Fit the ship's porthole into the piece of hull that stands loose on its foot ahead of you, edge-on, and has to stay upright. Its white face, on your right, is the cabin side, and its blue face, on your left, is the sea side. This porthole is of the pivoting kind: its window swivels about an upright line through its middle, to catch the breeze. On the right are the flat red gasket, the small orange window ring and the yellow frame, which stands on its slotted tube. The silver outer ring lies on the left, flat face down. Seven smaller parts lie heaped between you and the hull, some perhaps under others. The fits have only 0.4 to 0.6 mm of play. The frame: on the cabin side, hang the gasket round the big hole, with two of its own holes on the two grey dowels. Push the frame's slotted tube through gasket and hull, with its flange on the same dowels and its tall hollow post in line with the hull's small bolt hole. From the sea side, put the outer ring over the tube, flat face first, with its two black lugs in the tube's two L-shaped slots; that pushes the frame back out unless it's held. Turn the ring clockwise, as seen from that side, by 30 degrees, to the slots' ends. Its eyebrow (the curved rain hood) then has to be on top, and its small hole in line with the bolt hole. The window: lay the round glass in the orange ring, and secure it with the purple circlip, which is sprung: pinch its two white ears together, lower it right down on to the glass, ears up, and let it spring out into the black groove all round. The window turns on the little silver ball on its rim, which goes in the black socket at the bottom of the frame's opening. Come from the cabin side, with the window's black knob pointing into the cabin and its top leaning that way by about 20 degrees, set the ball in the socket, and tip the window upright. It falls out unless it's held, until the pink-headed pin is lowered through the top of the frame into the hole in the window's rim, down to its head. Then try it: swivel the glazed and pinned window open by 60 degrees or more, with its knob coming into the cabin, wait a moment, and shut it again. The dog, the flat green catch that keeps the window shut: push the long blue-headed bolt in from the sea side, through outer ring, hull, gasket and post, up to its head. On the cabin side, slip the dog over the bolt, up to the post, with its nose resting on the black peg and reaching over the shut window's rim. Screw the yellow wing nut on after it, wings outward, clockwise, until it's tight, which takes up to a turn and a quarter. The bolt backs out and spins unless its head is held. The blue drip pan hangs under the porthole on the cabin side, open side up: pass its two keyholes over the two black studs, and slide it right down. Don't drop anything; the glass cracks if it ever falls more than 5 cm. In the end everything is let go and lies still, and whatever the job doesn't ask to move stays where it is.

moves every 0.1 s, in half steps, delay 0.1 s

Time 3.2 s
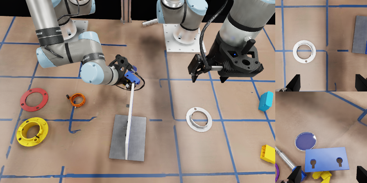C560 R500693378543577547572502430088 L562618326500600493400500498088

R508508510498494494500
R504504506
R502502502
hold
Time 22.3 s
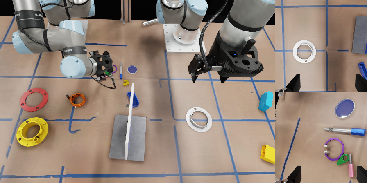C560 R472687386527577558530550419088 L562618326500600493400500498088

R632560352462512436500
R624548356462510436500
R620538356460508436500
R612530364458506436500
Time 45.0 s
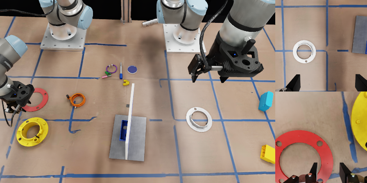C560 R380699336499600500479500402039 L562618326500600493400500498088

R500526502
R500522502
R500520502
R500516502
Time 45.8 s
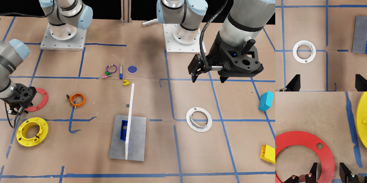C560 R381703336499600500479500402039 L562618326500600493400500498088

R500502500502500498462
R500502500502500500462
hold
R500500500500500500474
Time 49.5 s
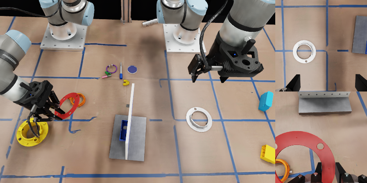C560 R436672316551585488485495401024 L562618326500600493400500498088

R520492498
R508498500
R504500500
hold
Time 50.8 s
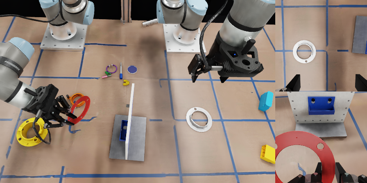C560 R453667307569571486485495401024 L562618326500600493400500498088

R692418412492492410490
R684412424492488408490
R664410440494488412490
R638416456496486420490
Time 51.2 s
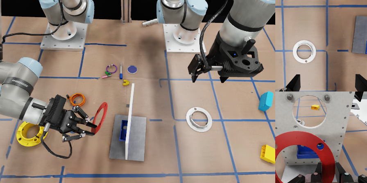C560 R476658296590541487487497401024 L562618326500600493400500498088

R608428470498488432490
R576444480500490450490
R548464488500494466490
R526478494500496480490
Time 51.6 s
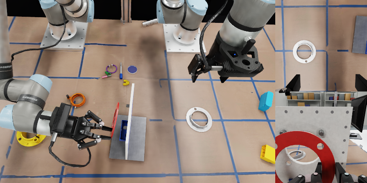C560 R488649293598515491491500400024 L562618326500600493400500498088

R514488498500498490490
R506494500
hold
hold
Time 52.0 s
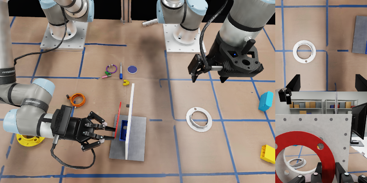C560 R490648292599511492492500400024 L562618326500600493400500498088

hold
hold
R506500500
R512500498
R514500498
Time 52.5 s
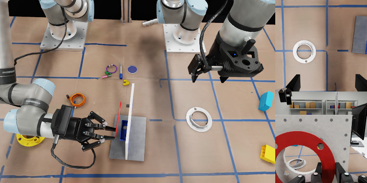C560 R490648292599511492492500400024 L562618326500600493400500498088

R516500498
R518500498
R518500498
R514500498
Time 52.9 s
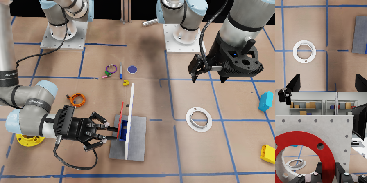C560 R492648292599511492492500400024 L562618326500600493400500498088

R510500498
R508500498
R506500498
R506500500
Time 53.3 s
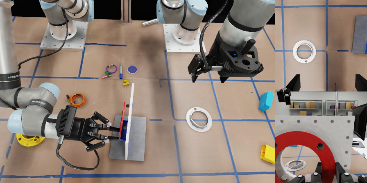C560 R494647292599511492492500400024 L562618326500600493400500498088

R506502500
R506502500
R506502500
R506502498
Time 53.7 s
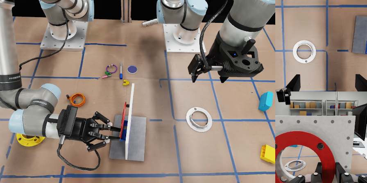C560 R494647292599511492492500400024 L562618326500600493400500498088

R506502498
R506500498
R506500498
R508500500
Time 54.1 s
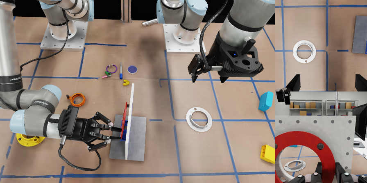C560 R495647292599511492492500400024 L562618326500600493400500498088

R508500500
R508500500500498498490
R508500500500498496490
R508500500500498494490
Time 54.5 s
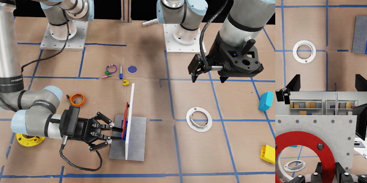C560 R496648292599511492492500400024 L562618326500600493400500498088

R508500500500500492490
R508500500498500490490
R506500500498500492490
R506500500
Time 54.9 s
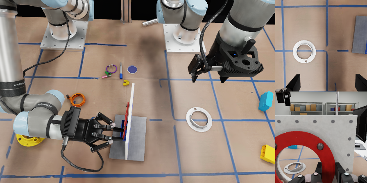C560 R497648292599507492492500400024 L562618326500600493400500498088

R506500500
R506500500
R506500500
hold
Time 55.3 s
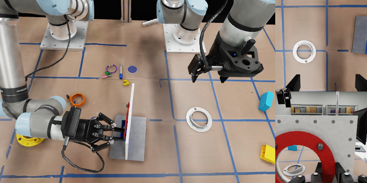C560 R498648292600506492492499400024 L562618326500600493400500498088

hold
hold
hold
hold
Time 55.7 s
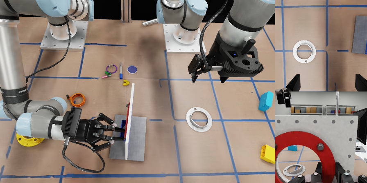C560 R498648292600506492492500400024 L562618326500600493400500498088

hold
R500500500500500500514
R500500500500500500514
R500500500500500500514
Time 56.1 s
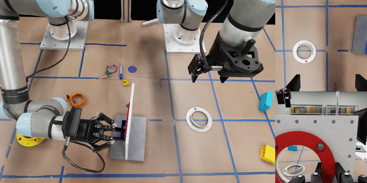C560 R498648292600506492492500400024 L562618326500600493400500498088

R500500500500500500514
R500500500500500500511
hold
R488494500
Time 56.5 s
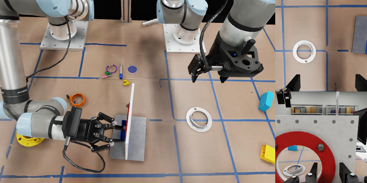C560 R498648292600506492492499400038 L562618326500600493400500498088

R478486500
R470482502
R464474502504500500500
R460474504506500500500
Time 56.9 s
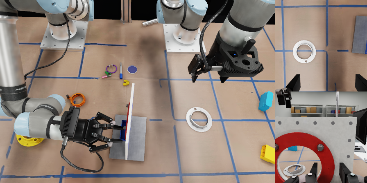C560 R496646292600506492492500400038 L562618326500600493400500498088

R458472504508500500500
R458472506508500500500
R458470506510500500500
R458470508510500498500
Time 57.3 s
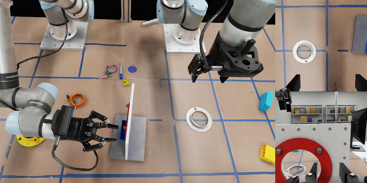C560 R491643292600506492492503400038 L562618326500600493400500498088

R466476506508500498500
R476482506542502496500
R484486504574504494500
R490492502608506492500
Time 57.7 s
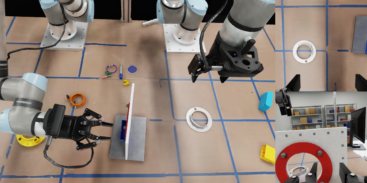C560 R488641292600506493492513401038 L562618326500600493400500498088

R494494502630508490500
R496496500604508492540
R498496500574506496540
R498496500542504498540
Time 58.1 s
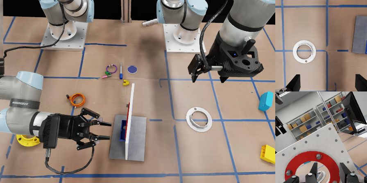C560 R487640292600506493491557418038 L562618326500600493400500498088

R498498502522502498540
R498500502510500500538
R498500502504500500524
R498500500502500500511
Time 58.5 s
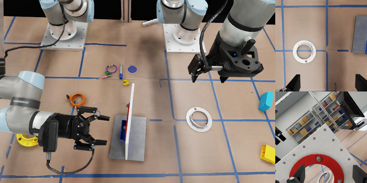C560 R487640292600506492490564424078 L562618326500600493400500498088

R500498500500500500510
hold
hold
hold
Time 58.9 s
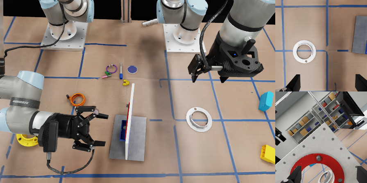C560 R487640292600506492490565425088 L562618326500600493400500498088

R500500500
R496504500502500502500
R492508500508500504500
R486516500516502508500
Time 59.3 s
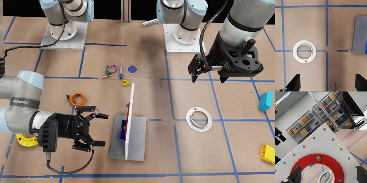C560 R487640292600506492490565424088 L562618326500600493400500498088

R478524502526502510500
R470530502532504514500
R462540504540506516500
R456546504548508518500
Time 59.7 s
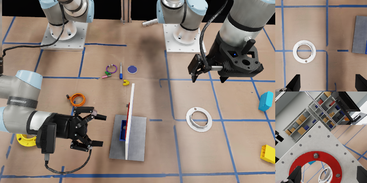C560 R484643292599512492486572432088 L562618326500600493400500498088

R448552506554510522500
R440556506560512524500
R432562508564516526500
R424566508570520528500
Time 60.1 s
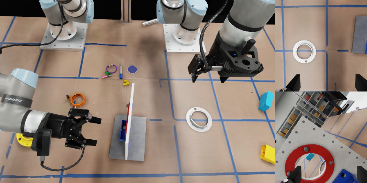C560 R478649293597523492477583450088 L562618326500600493400500498088

R416568510574524530500
R408570510576528532500
R402572510580532532500
R394574512580538534500
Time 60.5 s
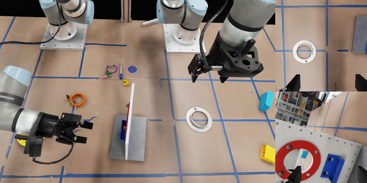C560 R468657293592537492462590479088 L562618326500600493400500498088

R388574514582542534500
R382574516582548534500
R376572516582552536500
R370570518580556536500
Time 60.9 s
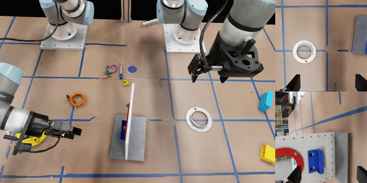C560 R454665295584553491449584517088 L562618326500600493400500498088

R366568520580560536500
R364564522576564536500
R362562524574566536500
R362558526570568534500
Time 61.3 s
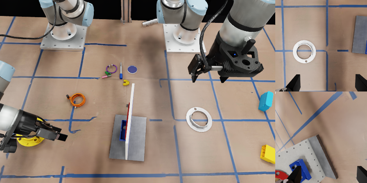C560 R438673297573568491447564555088 L562618326500600493400500498088

R362552528566570534500
R362548530562570534500
R366542532558570532500
R370538532554570532500
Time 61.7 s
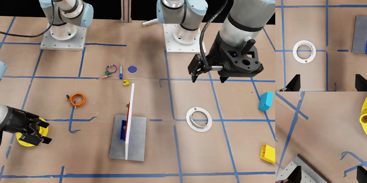C560 R422679299560580493459538583088 L562618326500600493400500498088

R376534532548568530500
R382528532544566528500
R390524532538562526500
R400520530534556524500
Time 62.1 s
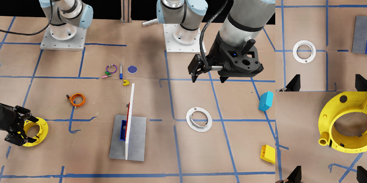C560 R407683303547588494481517597088 L562618326500600493400500498088

R410518528530552522500
R422516526524544520500
R436512522520538516500
R448510518516530512500
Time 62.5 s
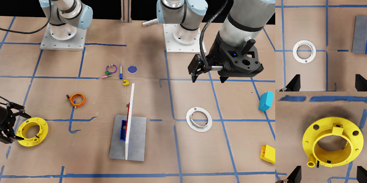C560 R396684306538592496501504600088 L562618326500600493400500498088

R464508514512522508500
R478506510508514506500
R488504508504508504500
R494504506
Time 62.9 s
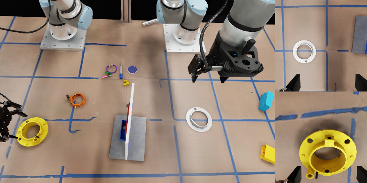C560 R392685307534594497509500600088 L562618326500600493400500498088

R498504506
R498504504
R500502504
hold
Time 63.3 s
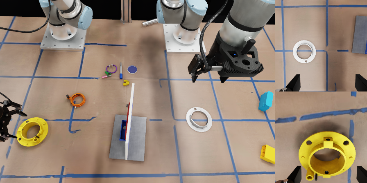C560 R392685307533594497510500600088 L562618326500600493400500498088

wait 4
R504512498
R508522498
R514532498500500498500
R518542498
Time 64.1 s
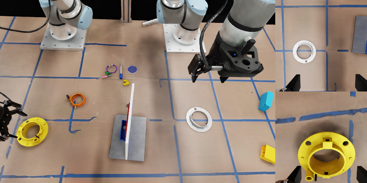C560 R392686308533594496510500599088 L562618326500600493400500498088

R520546498
R520548496
R520550496
R520550496
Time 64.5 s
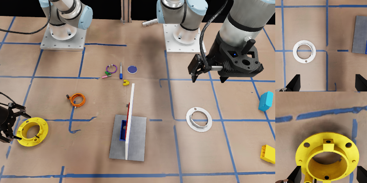C560 R394691307534594496510500599088 L562618326500600493400500498088

R518544498
R514536498
R512530500
R510524500
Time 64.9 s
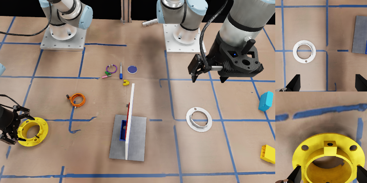C560 R396696307534594496510500599088 L562618326500600493400500498088

R508518500
R506512500
R504508500
R504506500
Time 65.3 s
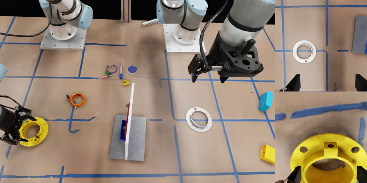C560 R396698307534594496510500599088 L562618326500600493400500498088

R502504500502500498460
R502502500500502498460
R500502500500502498460
hold
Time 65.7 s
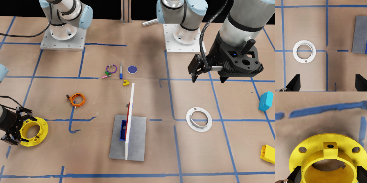C560 R397698307535594497510500599083 L562618326500600493400500498088

R498500500500500500460
R498500500500500500460
R498498500500500500460
R498496500
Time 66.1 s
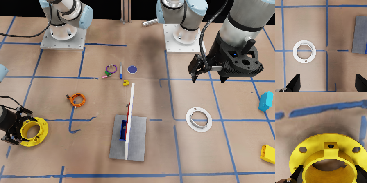C560 R397698307535594496511500599083 L562618326500600493400500498088

R498484500
R500472500
R500466500
R500456498
R500452498
R500448498
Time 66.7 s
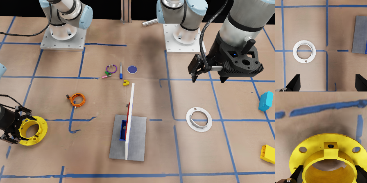C560 R397695307535593497511499599083 L562618326500600493400500498088

R500446496
R500444496
R500444496
R500444496
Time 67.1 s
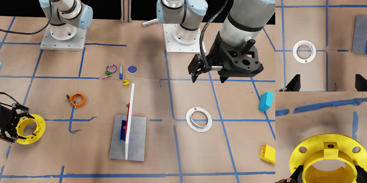C560 R397689307535593497511499599083 L562618326500600493400500498088

R500452498
R500460498494486502490
R500466498490474502490
R500470498486462502490
